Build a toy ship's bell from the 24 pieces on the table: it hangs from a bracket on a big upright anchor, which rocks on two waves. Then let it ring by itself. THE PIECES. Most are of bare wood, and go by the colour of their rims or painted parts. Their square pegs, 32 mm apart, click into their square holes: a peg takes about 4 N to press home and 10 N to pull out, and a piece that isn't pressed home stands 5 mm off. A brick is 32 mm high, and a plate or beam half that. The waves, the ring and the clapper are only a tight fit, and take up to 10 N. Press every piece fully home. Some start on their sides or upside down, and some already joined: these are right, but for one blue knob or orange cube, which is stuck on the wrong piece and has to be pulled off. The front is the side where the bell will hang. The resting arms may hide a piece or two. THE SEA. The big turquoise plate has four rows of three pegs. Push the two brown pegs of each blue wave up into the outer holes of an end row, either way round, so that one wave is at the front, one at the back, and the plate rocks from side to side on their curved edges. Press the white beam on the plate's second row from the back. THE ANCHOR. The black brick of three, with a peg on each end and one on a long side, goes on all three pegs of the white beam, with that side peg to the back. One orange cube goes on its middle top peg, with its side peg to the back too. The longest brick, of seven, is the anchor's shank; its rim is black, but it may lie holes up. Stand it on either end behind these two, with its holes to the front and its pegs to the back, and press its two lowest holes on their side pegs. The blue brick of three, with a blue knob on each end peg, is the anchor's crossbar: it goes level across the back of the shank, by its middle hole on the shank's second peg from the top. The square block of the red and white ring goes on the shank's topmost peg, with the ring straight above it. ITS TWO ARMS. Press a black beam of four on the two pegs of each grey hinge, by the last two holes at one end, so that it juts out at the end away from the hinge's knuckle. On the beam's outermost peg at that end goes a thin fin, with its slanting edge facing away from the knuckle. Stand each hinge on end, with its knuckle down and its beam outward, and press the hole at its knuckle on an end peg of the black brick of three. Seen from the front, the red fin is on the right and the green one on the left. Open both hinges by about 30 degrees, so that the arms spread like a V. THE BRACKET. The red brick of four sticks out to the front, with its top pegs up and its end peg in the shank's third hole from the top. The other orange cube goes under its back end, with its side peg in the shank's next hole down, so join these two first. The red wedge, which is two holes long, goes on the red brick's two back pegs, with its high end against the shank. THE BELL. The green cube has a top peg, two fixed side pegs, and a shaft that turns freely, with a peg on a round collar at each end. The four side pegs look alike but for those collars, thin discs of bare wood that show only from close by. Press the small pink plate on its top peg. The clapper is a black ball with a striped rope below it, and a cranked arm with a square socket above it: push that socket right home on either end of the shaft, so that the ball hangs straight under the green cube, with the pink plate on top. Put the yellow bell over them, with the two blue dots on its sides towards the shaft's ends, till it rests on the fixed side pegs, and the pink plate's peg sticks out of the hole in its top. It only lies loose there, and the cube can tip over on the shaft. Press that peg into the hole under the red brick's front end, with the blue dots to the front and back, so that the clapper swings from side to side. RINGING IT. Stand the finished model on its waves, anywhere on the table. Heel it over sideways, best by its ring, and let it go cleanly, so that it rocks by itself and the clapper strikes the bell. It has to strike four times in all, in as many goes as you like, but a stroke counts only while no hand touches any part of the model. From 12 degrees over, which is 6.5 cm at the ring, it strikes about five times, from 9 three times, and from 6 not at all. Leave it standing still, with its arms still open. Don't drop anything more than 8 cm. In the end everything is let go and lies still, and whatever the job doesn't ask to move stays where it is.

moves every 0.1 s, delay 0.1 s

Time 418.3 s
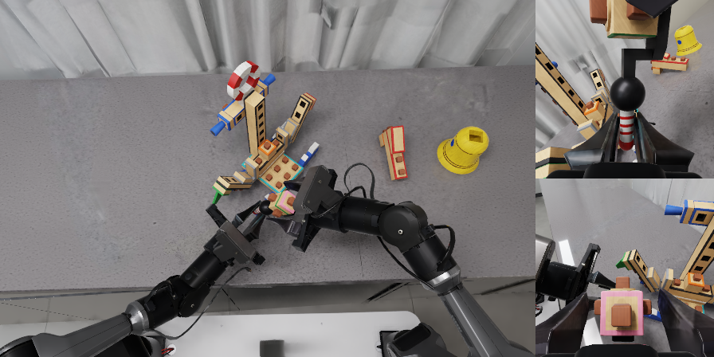C565 R500666317422550537542500591071 L494687323563512577565547440013

R528482483
R529478479
R528479480
R527483483500499500500
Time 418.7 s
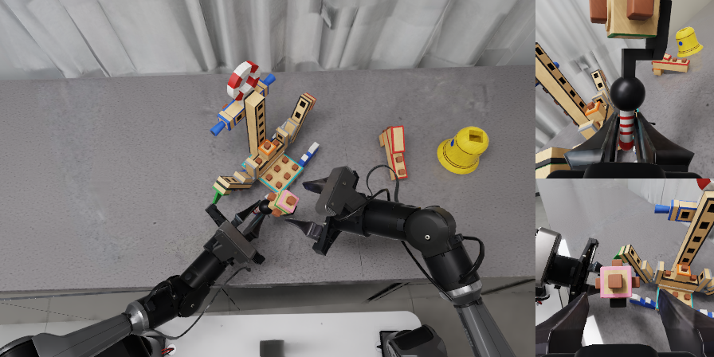C565 R510661314423551538544500590071 L494686323562511577565547440013

R528492492498503500522
R529500500497507500522
R532507509496512501512
R533513513495514501500
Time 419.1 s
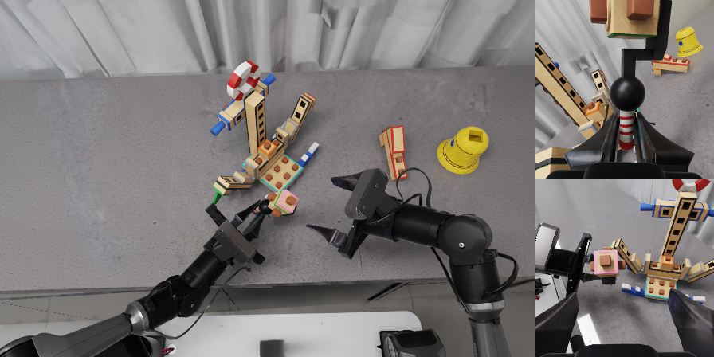C565 R521658313426551544550498586092 L494686323562511577565547440012

R527515512495512501500
R527516513495512501500
R530516515495514501500
R528515514495513501500
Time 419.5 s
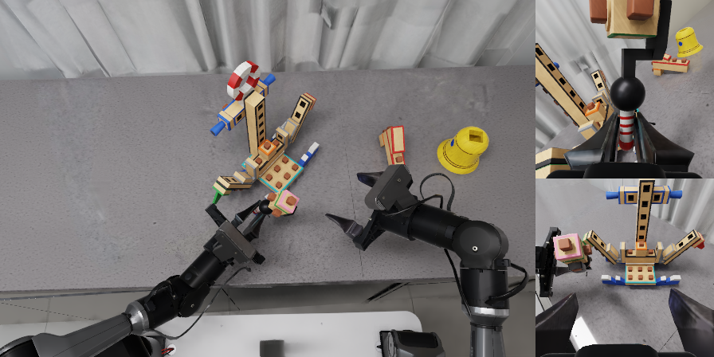C565 R532662318435553554564500577093 L494686323563511577565547440012

R530515516495514501500
R533517517495515501500
R530516516495514501500
R532517517495515502500
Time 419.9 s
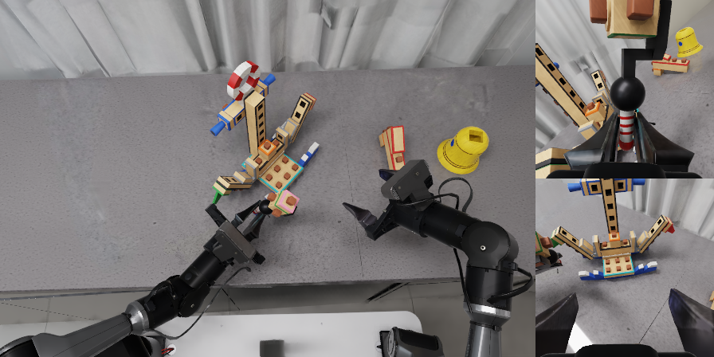C565 R542666323445555563576501565093 L494686323563511577565547440012

R534518518494516502500
R532518517494515502500
R534520519494516502500
R536521520494517502500
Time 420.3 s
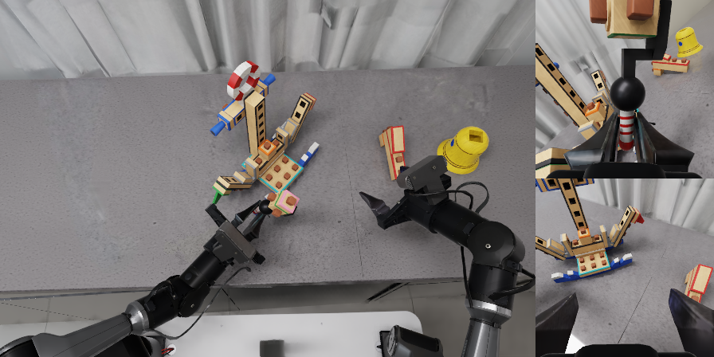C565 R552669328457557570586502552093 L494686323563511577565547440012

R533520518494516502500
R535520519494516502500
R537521519494517502500
R534520518494516502500
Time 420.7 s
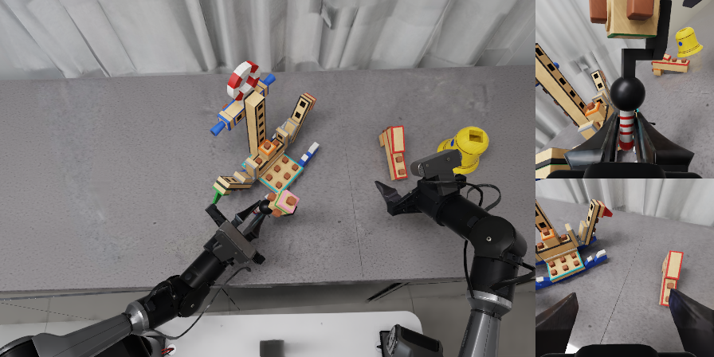C565 R562673334469559575593503536093 L494686323563511577565547440012

R536520518495517502500
R538520518495517501500
R536519516495516501500
R537519516495517501500
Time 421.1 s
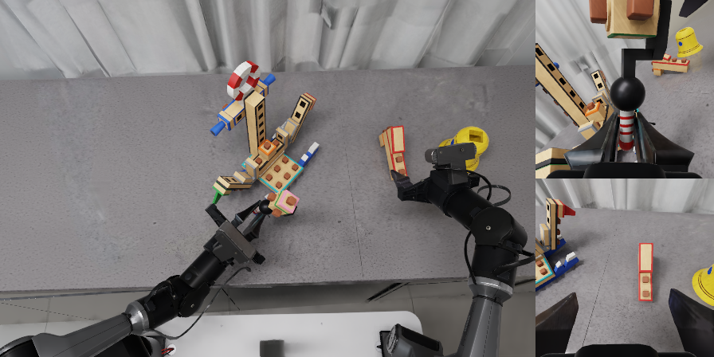C565 R573678340482562576598504519093 L494686323563511577565547440012

R539518517496518500500
R537515515497516500500
R539514516497517499500
R541513517497518499500
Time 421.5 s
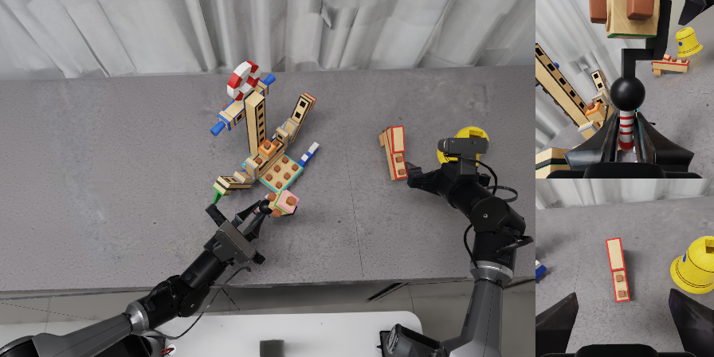C565 R583684345495566575600506502093 L494686323563511577565547440012

R538510516498516498500
R539509516498516497500
R540509517498517497500
R538506515499516497500
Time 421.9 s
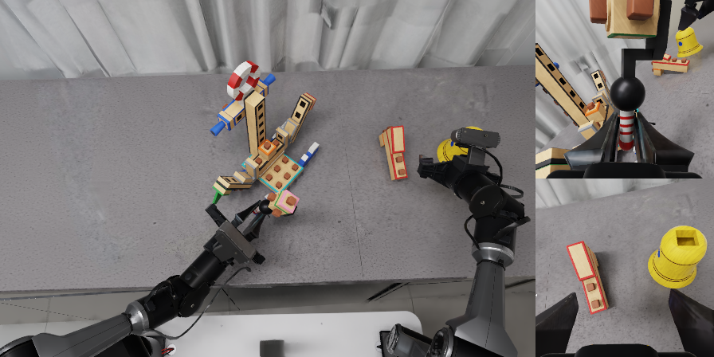C565 R594690351507569572598506484093 L494686323563511577565547440012

R538506516499516496500
R537504516499515495500
R536502515500514495500
R527497511501510494500
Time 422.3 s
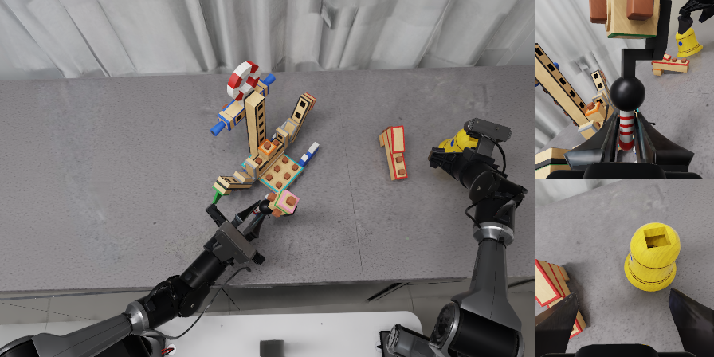C565 R604695356519573566594506466093 L494686323563511577565547440012

R522496510502507494500
R519494510502505494500
R518494510502504494500
R517492508502504493500
